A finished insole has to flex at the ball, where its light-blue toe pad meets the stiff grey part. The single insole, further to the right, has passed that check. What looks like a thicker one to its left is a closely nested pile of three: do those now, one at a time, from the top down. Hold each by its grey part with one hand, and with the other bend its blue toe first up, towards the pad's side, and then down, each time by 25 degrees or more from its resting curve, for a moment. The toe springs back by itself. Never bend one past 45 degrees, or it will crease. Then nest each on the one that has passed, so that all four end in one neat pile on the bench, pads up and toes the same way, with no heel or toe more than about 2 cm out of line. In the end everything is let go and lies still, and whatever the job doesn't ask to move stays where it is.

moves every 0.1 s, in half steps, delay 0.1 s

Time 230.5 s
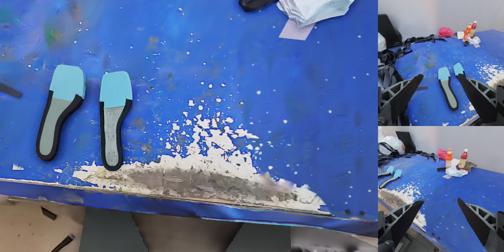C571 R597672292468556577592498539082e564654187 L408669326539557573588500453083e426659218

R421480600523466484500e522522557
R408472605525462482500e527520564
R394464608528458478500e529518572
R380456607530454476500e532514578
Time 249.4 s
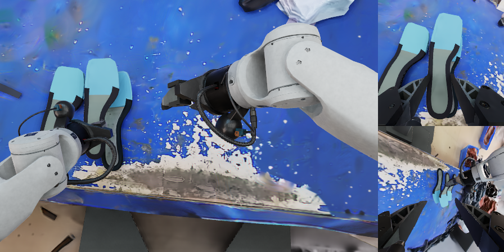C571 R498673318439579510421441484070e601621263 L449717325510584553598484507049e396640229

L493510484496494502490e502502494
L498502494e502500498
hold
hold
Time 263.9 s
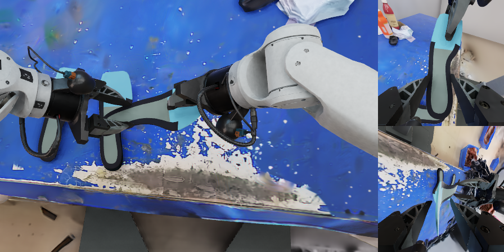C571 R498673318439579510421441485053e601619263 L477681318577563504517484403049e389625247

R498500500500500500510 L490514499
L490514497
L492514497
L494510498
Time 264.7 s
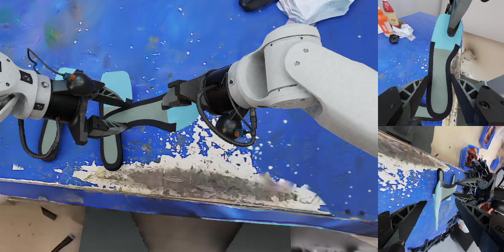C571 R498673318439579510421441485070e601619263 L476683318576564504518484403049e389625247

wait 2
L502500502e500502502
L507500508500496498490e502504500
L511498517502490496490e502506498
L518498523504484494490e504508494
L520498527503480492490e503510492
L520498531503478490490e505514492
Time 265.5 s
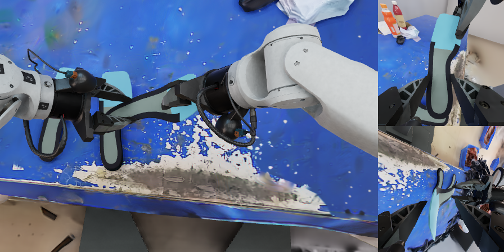C571 R498673318439579510421441484070e601619263 L477683322577562512527486405049e389626246

L519500537503472490490e507516489
L515500539501468490490e507518487
L509504539499466490490e507518485
L501508540497462490490e507518483
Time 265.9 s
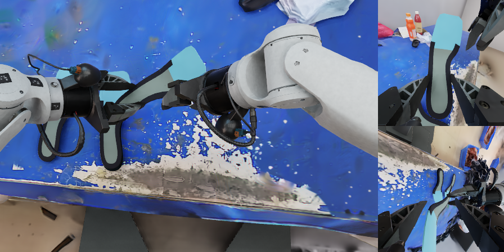C571 R498673318439579510421441484070e601619263 L480683331576557530546485412049e390629244

L493514539495458492490e509518481
L484522533494458494490e508520479
L478528526492458495490e508520477
L467536518488456497490e508518475
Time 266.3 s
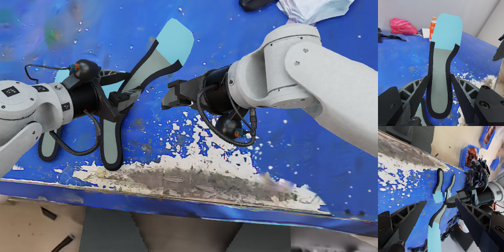C571 R498673318439579510421441484070e601619263 L477687339566555551570480431049e392632240

L461542509486456499490e508518475
L456546497484456501490e510518473
L453550487480458503490e510516473
L452554475478460504490e510514475
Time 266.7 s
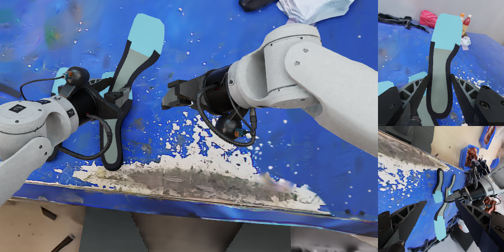C571 R498673318439579510421441484070e601619263 L467696341546562564588476460049e393636235

L452552469478464506490e508514475
L453552459479466508490e508512475
L457548457479470508490e508510477
L462544453480474507490e506510479
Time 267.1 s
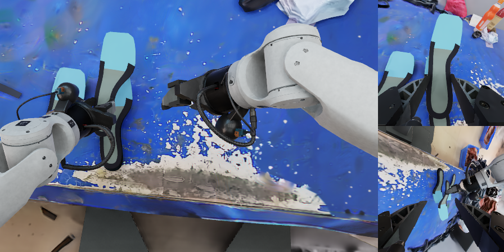C571 R498673318439579510421441484070e601619263 L456708335525574562597477489049e395638231

L465536454482478507490e506508479
L473532456482482505490e507506481
L477524464486486505490e505506488
L486516475490490503490e503504490
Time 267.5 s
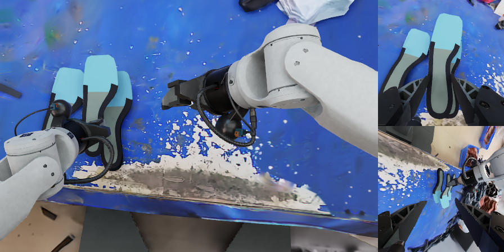C571 R498673318439579510421441484070e601619263 L448715325511583555598482507049e396640227

L493508484494494500490e502502494
L500500496e502502498
hold
L502498502
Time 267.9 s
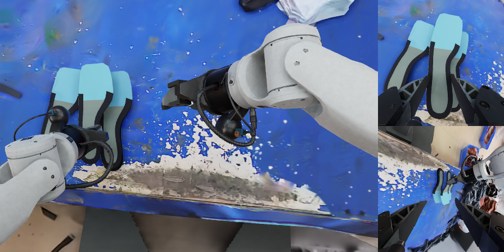C571 R498673318439579510421441484070e601619263 L446717322508585552598484511049e397640226

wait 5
L510502499
L520504499
L526506498
L526506498
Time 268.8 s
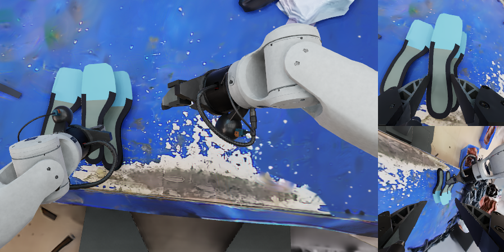C571 R498673318439579510421441484070e601619263 L449718322508585552598484511049e398641226

L524508498
L524508498
L524510498
L522514500
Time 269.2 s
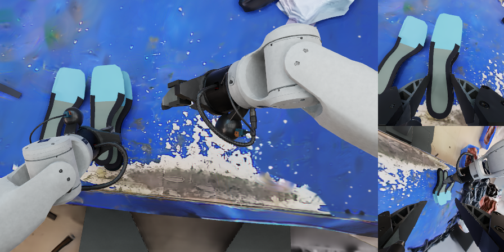C571 R498673318439579510421441484070e601619263 L454719322509585552598483511049e401644227

L516520499
L510522499500500502490
L506520500
L504516500
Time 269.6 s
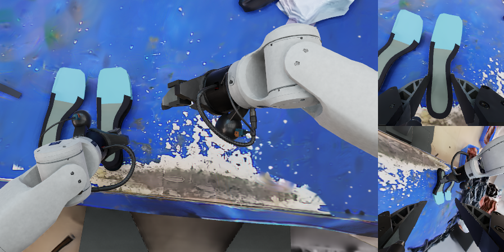C571 R498673318439579510421441484070e601619263 L456722322508585552598484511049e403647227

L500510500500500500523
L500506500500500500523
L500502500500500500519
hold
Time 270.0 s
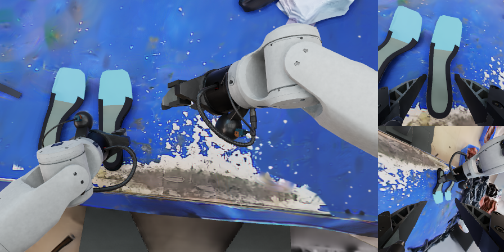C571 R498673318439579510421441484070e601619263 L457724322508585552598484511069e404647227

L502500498
L500498498
L500484500
L500472500
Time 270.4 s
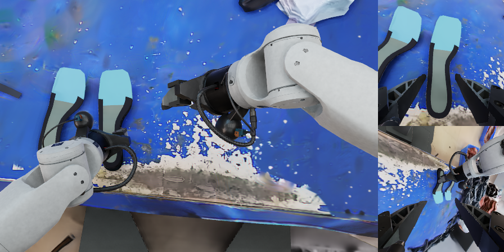C571 R498673318439579510421441484070e601619263 L457723322508585552598484511070e404647227

L498458500
L496452500
L496462500
L496476500
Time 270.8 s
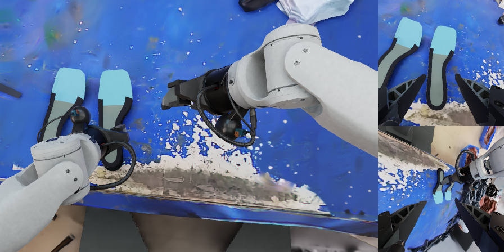C571 R498673318439579510421441484070e601619263 L457715322508585552598484511070e402646227

L498490498
L498496500
hold
hold
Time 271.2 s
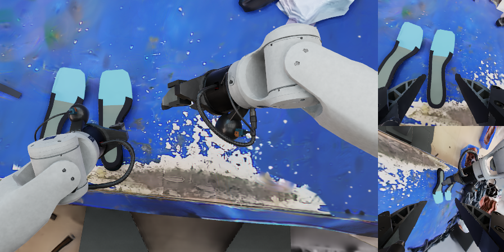C571 R498673318439579510421441484070e601619263 L457713322508585552598484511070e402645227

L492502505e500500500
L481504513502504502500e496496498
L464510525504510504500e492492495
L444516528504514506500e489490493
L428520525503516508500e487486491
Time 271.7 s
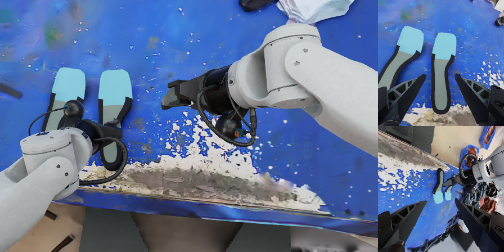C571 R498673318439579510421441484070e601619263 L453714326511584554599484505070e401644227

L417526518499516508500e485484491
L410528509494514506500e485484493
L406528497490512507500e485484493
L409524487486510507500e487484493
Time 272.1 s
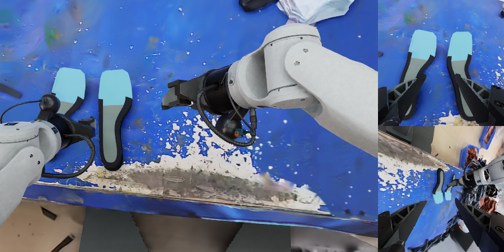C571 R498673318439579510421441485070e601619263 L438719329514585551599488492070e398642225

L420520482486508505500e490486495
L439514484490504501500e492490495
L459510489494502500500e494494496
L481506493e498496498
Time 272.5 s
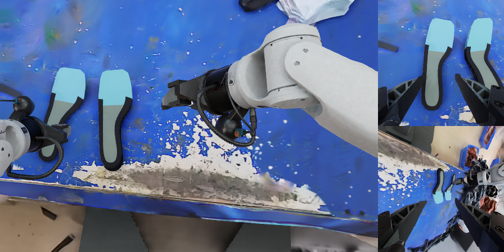C571 R498673318439579510421441485070e601619263 L425722326515589543599489488070e396639224

L494502496
hold
hold
hold
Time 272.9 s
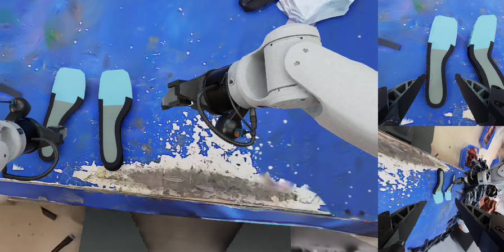C571 R498673318439579510421441484070e601619263 L423723325515589542599490488070e396639224

hold
L492506507500500500494
L487514513500498500494
L489520513
L499524508e495496518
L504520502e493492515
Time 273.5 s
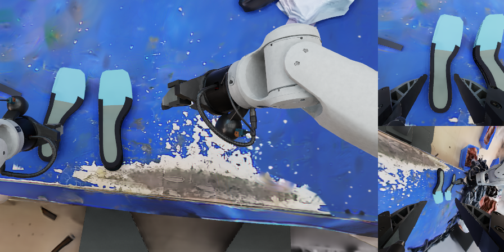C571 R498673318439579510421441484070e601619263 L421726327514589543599489489065e396639226

L498514500
L498506502500500500460
L500504500500500500460
L502502500500500500460
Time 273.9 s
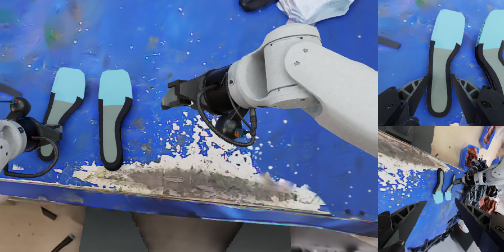C571 R498673318439579510421441485070e601619263 L421728327514589543599489489050e395638227

L502502500500500500460
L502498498500500500460e492490505
L502494498500500500460e488486505
L500482498
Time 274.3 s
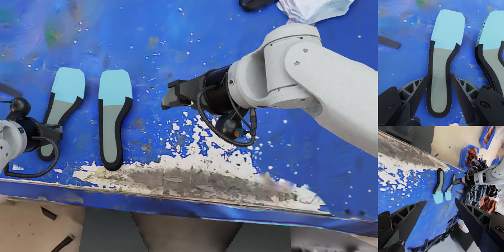C571 R498673318439579510421441485070e601619263 L421728327514589543599489489050e394638228

L500472502
L518468499502510498490
L534468493504520496490
L547464488506530494490
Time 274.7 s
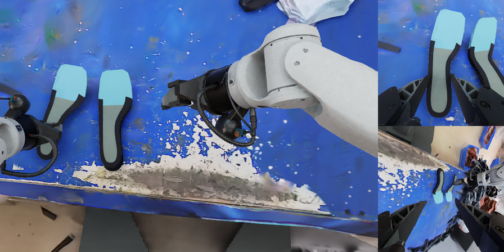C571 R498673318439579510421441485070e601619263 L424722327518589543598488484050e392634228

L555460486507536491490e467448512
L557458486507536491490e469448516
L555456486508538493490
L557454488508538493490
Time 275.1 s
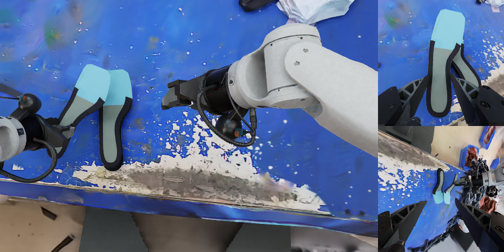C571 R498673318439579510421441485070e601619263 L436714324534585541590483460050e387626230

L557454488507538491490
L559454490507536491490
L558456492507536491490
L560454492509538491490
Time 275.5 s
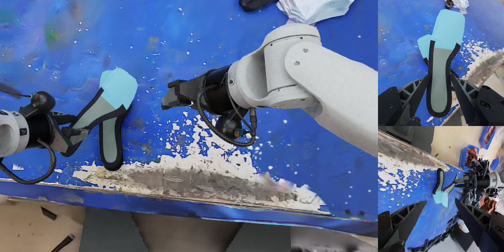C571 R498673318439579510421441485070e601619263 L448705321550580534575480437050e384620233

L558452494509536491490
L560452494509536489490
L560452496509538489490
L562452495509536491490
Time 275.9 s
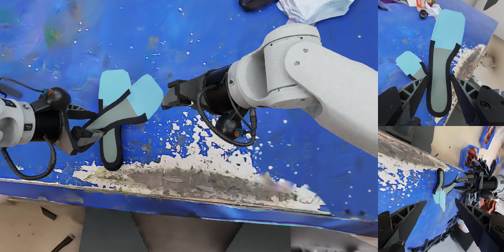C571 R498673318439579510421441485070e601619263 L460696319563574522553480418050e385620238

L562452499509536491490
L560454498509538489490
L554456502509536489490
L538468503507524491490
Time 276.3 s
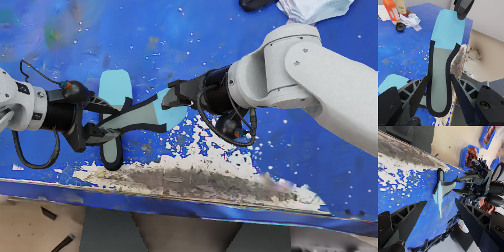C571 R498673318439579510421441485070e601619263 L472687317572569508528482406050e387623243

L527478506506516494490
L512492503502508498490
L506496504
hold
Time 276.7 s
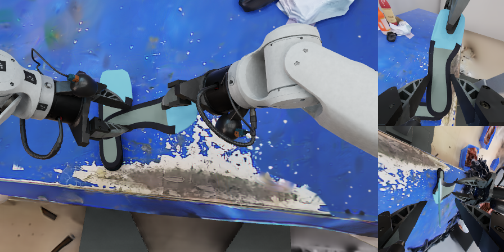C571 R498673318439579510421441485070e601619263 L476684317575566502517484403050e389626247

hold
hold
R500500500500500500460 L498500502498498500490
R500500500500500500460 L496498504
R500500500500500500460 L496496504
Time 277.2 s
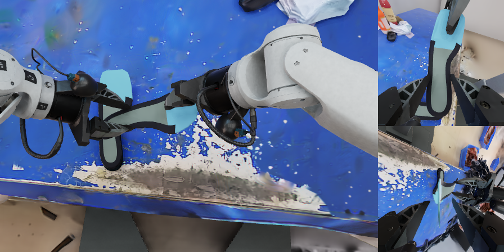C571 R498673318439579510421441485047e601619263 L476684317575566502518483403050e389626247

R500500500500500500463 L498496504
R500500500500500500476
R500500500500500500493
hold
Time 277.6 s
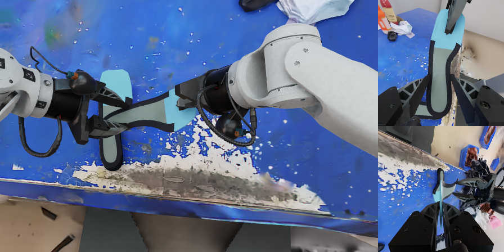C571 R498673318439579510421441485005e601619264 L476684318575566502518483403050e389625248

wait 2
R500502498499500488497 L502498500499498512490
R498504498500500478497 L504496500498498524490
R496504500502498474497 L504492504502500526490
R496506500502498474497 L504492506502502524490
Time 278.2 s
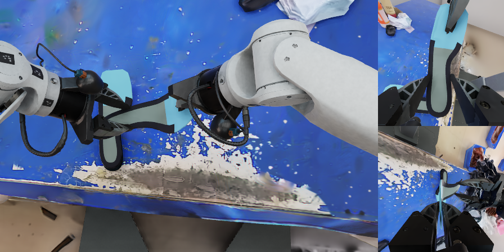C571 R498673318447584510415449485005e598618267 L476683317567574502521483404049e390625250

R496506500502500478497 L504492506501502520490
R498506500503500480497 L508490505501502520490
R498508500501500480497 L508490503501500520490
R498508500501500482497 L508490505501500516490
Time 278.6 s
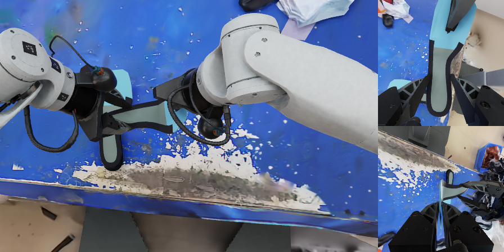C571 R497674318461591512409463484005e593616274 L476683317554584501523486404049e391625254

R500508500499500490496 L506490504502502506490
R504508498 L506492504
R504508496 L506494500
R504508496 L506494500
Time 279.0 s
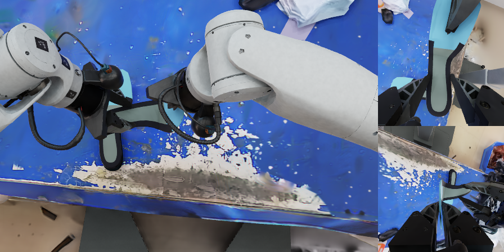C571 R496674319466593512407468484005e590615276 L476683318549587501524488404049e392625257

R504508496 L506492500
R504508496 L506494500
R504508496 L504494500
R504508496 L504494500
R506506496499500508496 L502496500501500490490
R508504495497500516496 L500498498501500482490
R508506493495500518496 L496504494498500478490
R506504494495500520496 L496506494498500476490
R506502494498500524496 L496506494498500476490
